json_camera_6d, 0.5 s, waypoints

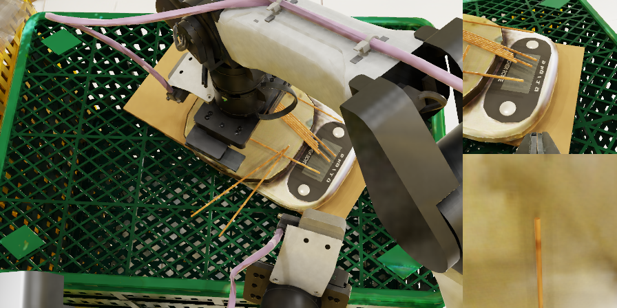R 17 -28 748, 7 40 91, 52 -80 31, 89. L 89 85 663, 32 -66 68, 95 26 -18, 0. Camera 737, -6 -38 -92
{"right": {"position": [0.017, -0.028, 0.748], "rotation": [-0.852, -0.451, 0.265, 0.518, -0.799, 0.305], "gripper": 0.089}, "left": {"position": [0.089, 0.085, 0.663], "rotation": [0.059, -0.704, -0.708, 0.947, 0.264, -0.183], "gripper": 0.000}}

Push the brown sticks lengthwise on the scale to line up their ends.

{"right": {"position": [0.029, -0.026, 0.748], "rotation": [-0.862, -0.442, 0.249, 0.502, -0.810, 0.302], "gripper": 0.088}, "left": {"position": [0.089, 0.085, 0.663], "rotation": [0.060, -0.703, -0.708, 0.947, 0.265, -0.183], "gripper": 0.000}}
